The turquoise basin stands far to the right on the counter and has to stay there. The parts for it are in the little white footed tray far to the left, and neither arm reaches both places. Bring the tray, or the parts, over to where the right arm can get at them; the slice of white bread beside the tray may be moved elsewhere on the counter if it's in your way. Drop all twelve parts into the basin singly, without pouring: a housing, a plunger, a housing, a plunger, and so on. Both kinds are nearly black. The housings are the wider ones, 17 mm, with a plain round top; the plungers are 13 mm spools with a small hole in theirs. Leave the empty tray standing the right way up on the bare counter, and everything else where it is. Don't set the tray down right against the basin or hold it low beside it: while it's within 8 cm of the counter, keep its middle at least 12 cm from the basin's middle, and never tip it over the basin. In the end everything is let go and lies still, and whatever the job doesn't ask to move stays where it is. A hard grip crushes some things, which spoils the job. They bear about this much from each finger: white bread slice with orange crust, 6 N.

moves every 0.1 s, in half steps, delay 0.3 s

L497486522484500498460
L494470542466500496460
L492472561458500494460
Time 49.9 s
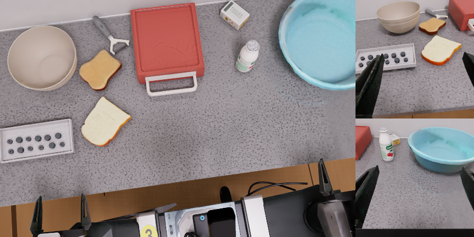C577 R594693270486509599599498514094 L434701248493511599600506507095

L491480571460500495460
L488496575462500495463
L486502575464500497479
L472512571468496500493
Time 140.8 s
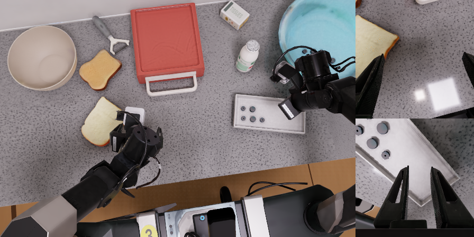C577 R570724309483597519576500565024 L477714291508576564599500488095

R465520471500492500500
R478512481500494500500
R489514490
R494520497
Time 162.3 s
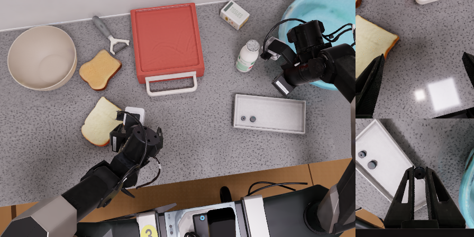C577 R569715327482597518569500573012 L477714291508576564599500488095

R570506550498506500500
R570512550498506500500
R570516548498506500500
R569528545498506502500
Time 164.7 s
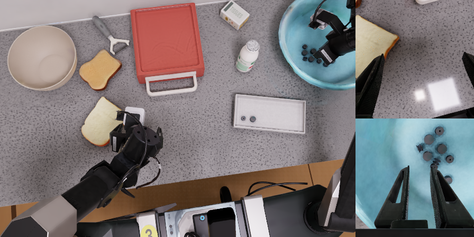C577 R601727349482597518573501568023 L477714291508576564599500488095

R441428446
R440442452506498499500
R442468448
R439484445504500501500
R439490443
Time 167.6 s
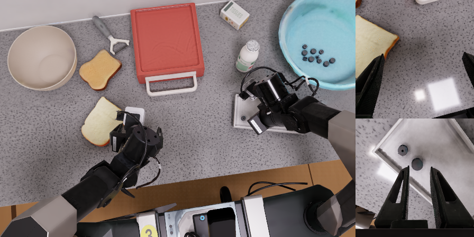C577 R555733303484597520578500563023 L477714291508576564599500488095

hold
hold
hold
R498518498
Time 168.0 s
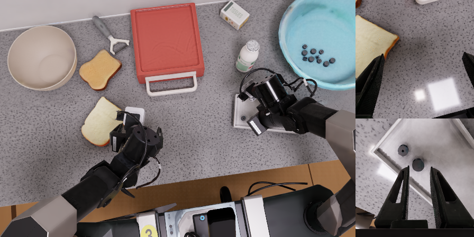C577 R555734303484597520578500563023 L477714291508576564599500488095

R498534498
R501538494
R503532496
R500520498
R500512498
R502506498500502500487
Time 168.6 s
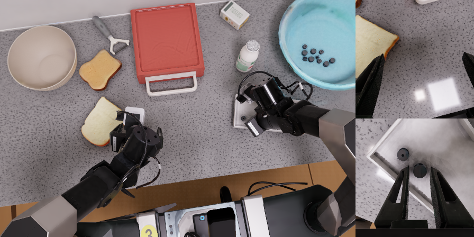C577 R555740303484597520578500563023 L477714291508576564599500488095

R500502498500502500487
R500500500500500500492
R500500500500498500495
R500500500500500500495
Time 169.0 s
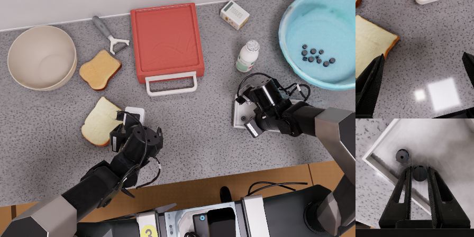C577 R555741303484597520578500562015 L477714291508576564599500488095

R500500500500500500495
R500452500500500500504
R500402500
R495416507
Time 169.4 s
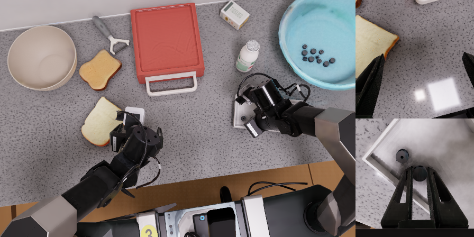C577 R555741303484597520578500562015 L477714291508576564599500488095

R493456509507500505500
R500490498
hold
hold
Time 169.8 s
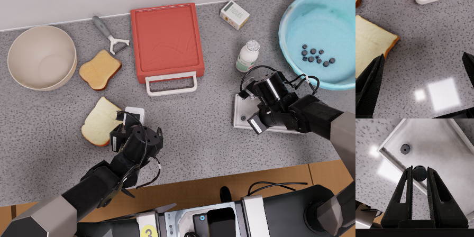C577 R555729303484597520578500563015 L477714291508576564599500488095

hold
R525474522
R551448543
R561438559
R561444557504506503500
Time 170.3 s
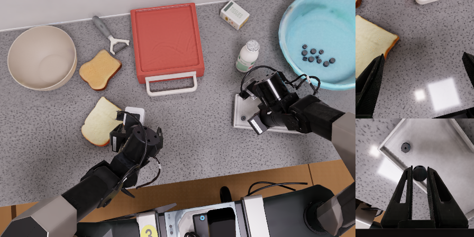C577 R556728303485597518577500564015 L477714291508576564599500488095

R560462552
R558474550
R562486551
R564498553
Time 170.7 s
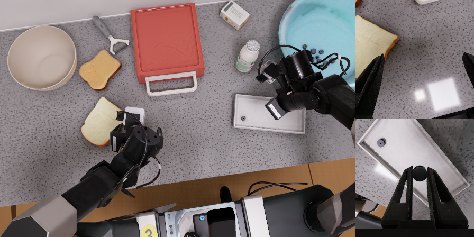C577 R566718313483597520576500565015 L477714291508576564599500488095

R560502548498506500500
R560506548498506500500
R564506551
R560506548
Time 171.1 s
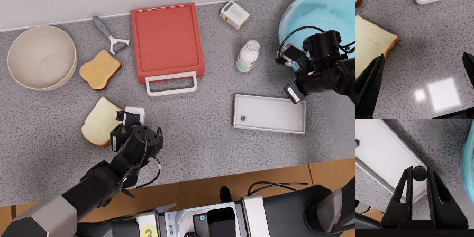C577 R576715322483597520577500564015 L477714291508576564599500488095

R562508549
R562510551
R560512546
R558522546
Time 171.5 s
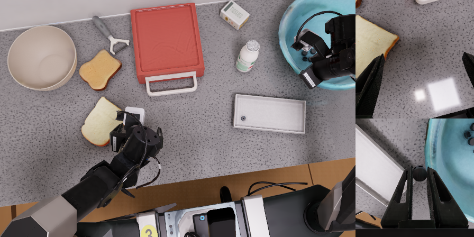C577 R587715331483596521577500564015 L477714291508576564599500488095

R560530546
R557532544
R555542540
R555548542
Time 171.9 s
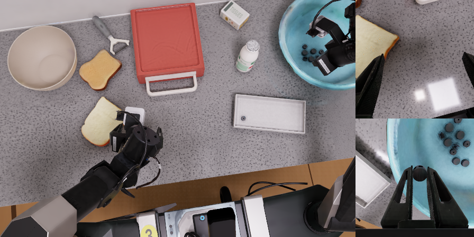C577 R597716340484596521577499564015 L477714291508576564599500488095

R552550537
R552552537
R552554537
R550552535
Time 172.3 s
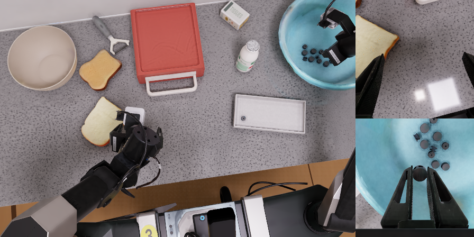C577 R606722348484596521578499563015 L477714291508576564599500488095

R548554533
R546552534
R532546520496502501514
R515540506496502501508
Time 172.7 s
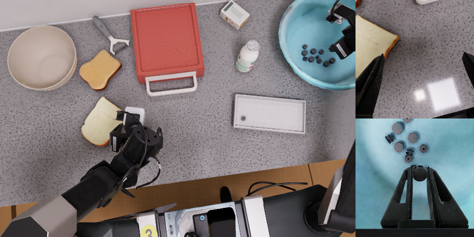C577 R614730355484596521578499563015 L477714291508576564599500488095

R473496474
R440450452
R450438465
R477450493510496497500
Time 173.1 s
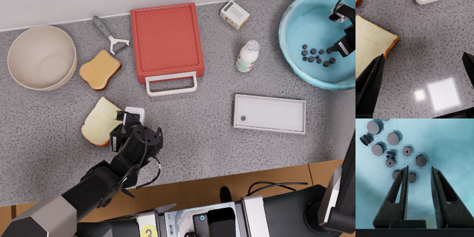C577 R617737356483597518579502561024 L477714291508576564599500488095

R497478504506500499500
hold
hold
hold
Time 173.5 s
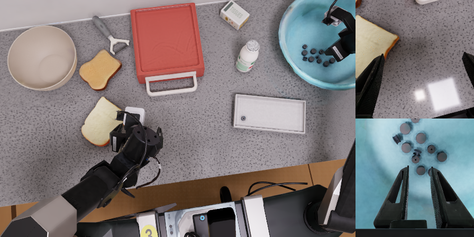C577 R610729351483597520578501563024 L477714291508576564599500488095

hold
R473474478
R443446456
R432432453
R435430461508496497500
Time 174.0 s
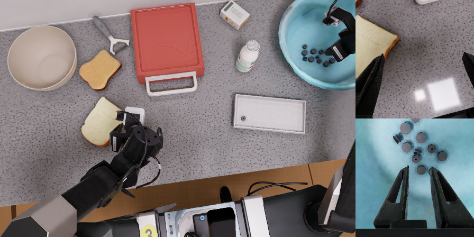C577 R610729350483597518579502561024 L477714291508576564599500488095

R441448462506498499500
R441460460
R437474457
R433482455
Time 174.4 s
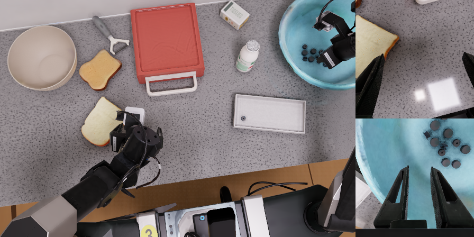C577 R598720341484597518580502560024 L477714291508576564599500488095

R437486455504498499500
R437492455
R434496453
R437498455
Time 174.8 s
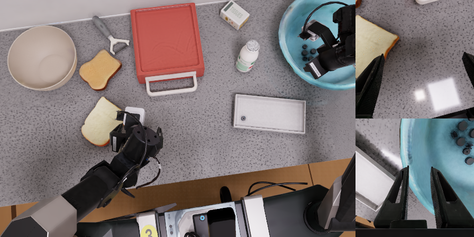C577 R587718333485597519580501559024 L477714291508576564599500488095

R437502455
R436506453
R438508453
R437510455502496500500
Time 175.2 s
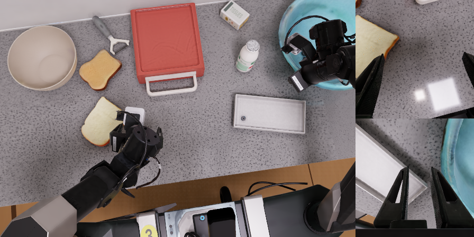C577 R577719325485597519581500559024 L477714291508576564599500488095

R437512455
R440512454
R440512454
R436514453
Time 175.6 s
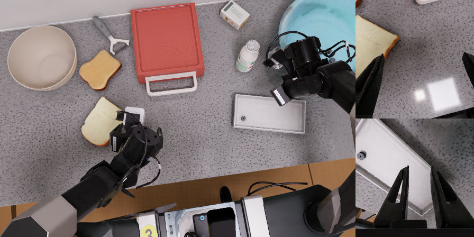C577 R566722317486597520581500558024 L477714291508576564599500488095

R438514453500496502500
R449520461
R462522471
R471522476
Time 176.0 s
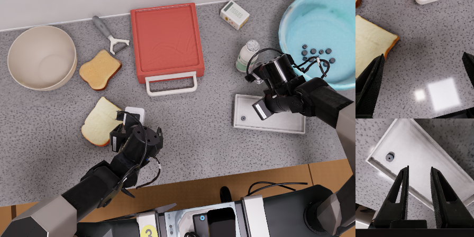C577 R555725309486597520582500558024 L477714291508576564599500488095

R480516483
R489518490
R495520495
R499520496
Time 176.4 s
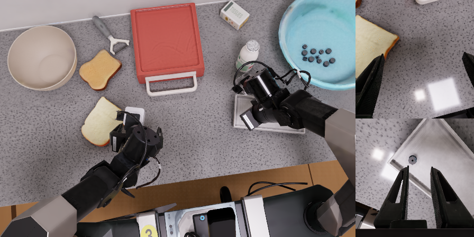C577 R549728304485597520581501559024 L477714291508576564599500488095

R499518496
R498518498
R498518498
R498516498
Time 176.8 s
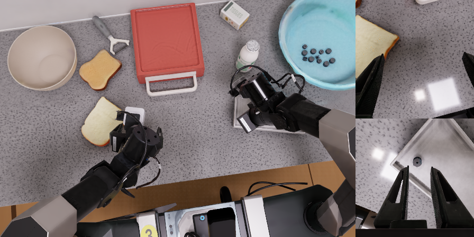C577 R548731304484597520581501559024 L477714291508576564599500488095

R498510498
R500506498
hold
hold
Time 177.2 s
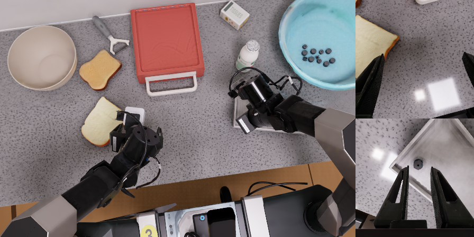C577 R548734304485597520581501559024 L477714291508576564599500488095

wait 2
R498516500
R496534499
R498538498
R501532496
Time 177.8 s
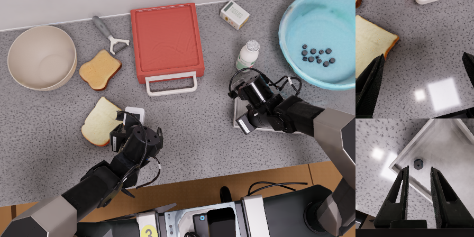C577 R548735304484597521581500559024 L477714291508576564599500488095

R500520498
R500512498
R500504498500500498484
R500502500500500500484
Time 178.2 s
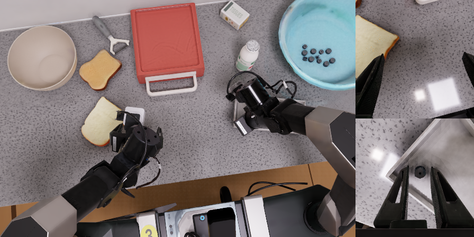C577 R548741304485597520580500559024 L477714291508576564599500488095

R500500500500500500493
hold
hold
hold
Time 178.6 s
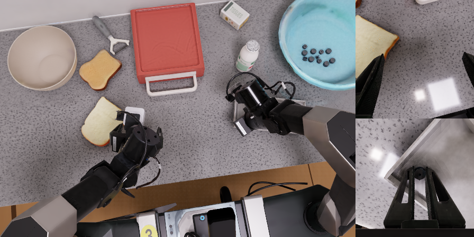C577 R548741304485597521580500559012 L477714291508576564599500488095

R500452500500500500504
R500402500
R493416507505500505500
R491456509507500507500
R500490498
hold
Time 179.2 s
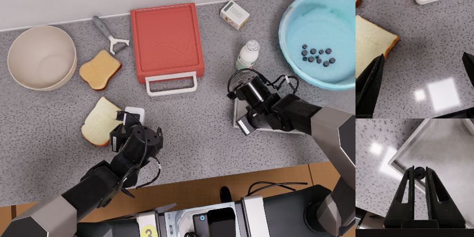C577 R548730304485597520580500559012 L477714291508576564599500488095

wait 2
R525472524
R548446547
R556438562504508501500
R555446558504508501500
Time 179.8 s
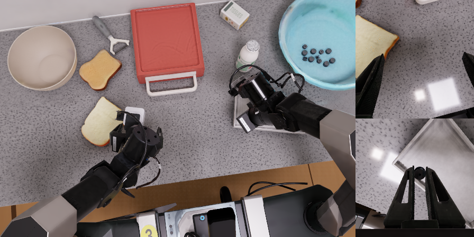C577 R549728303486597518579500561012 L477714291508576564599500488095

R553462554
R555474554502506502500
R559486556500506500500
R561496557500506498500
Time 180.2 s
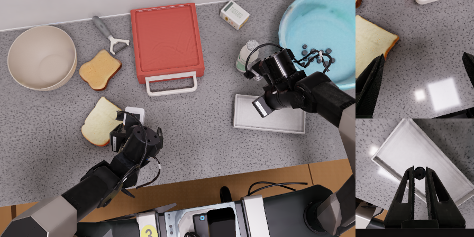C577 R559718314485597520580500560012 L477714291508576564599500488095

R557502554500506500500
R558506552
R561506555
R560506552498506500500
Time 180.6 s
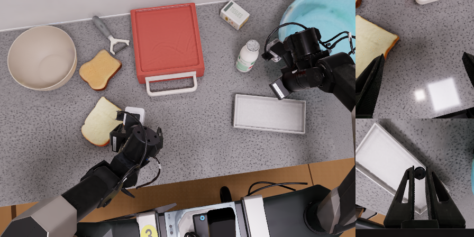C577 R568715324485596521580500559012 L477714291508576564599500488095

R560508552498506500500
R561508555
R560510552
R558518550498506500500
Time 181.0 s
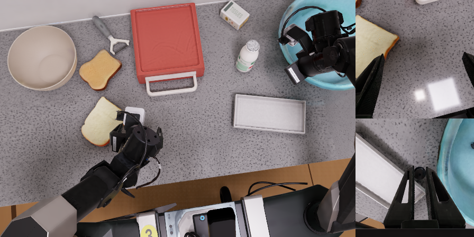C577 R578715334485596522581500559012 L477714291508576564599500488095

R556524550
R554536548
R552548545
R547562539
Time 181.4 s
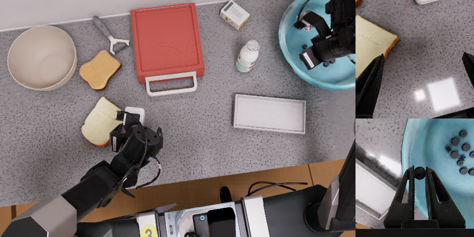C577 R588715343485596522582500558012 L477714291508576564599500488095

R544568536
R538566531496504499500
R536562529
R535560529
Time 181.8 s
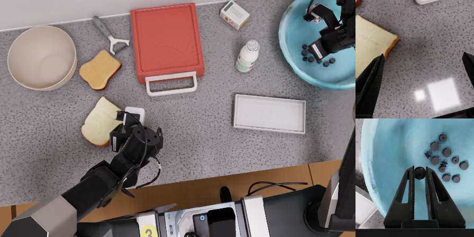C577 R596724351485596522582500557012 L477714291508576564599500488095

R524546519500502500522
R513534508500502500522
R497484494500500502540
R490438487502500502540
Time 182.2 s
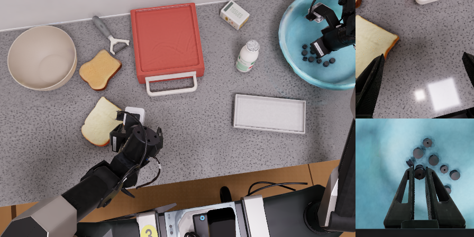C577 R602734356486597521583500556019 L477714291508576564599500488095

R483408488506500501540
R481398489508500501532
R480400487508498501519
R480406487508498501507
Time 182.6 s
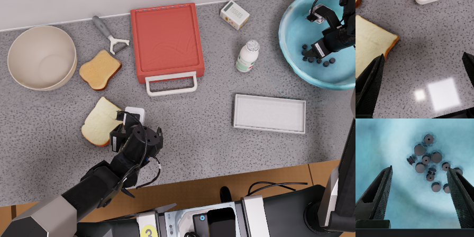C577 R601728353485597520584502555076 L477714291508576564599500488095

R487442494
R492476501
R498498500
R498502500
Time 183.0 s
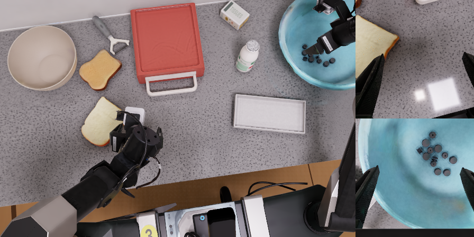C577 R598711351485596524583499556094 L477714291508576564599500488095

hold
hold
hold
hold
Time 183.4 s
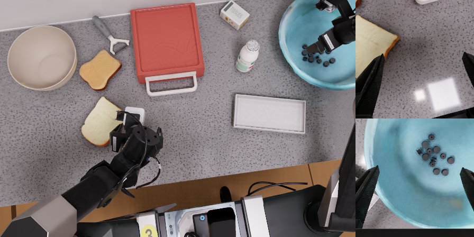C577 R597711351484596524583499556094 L477714291508576564599500488095

hold
hold
hold
hold
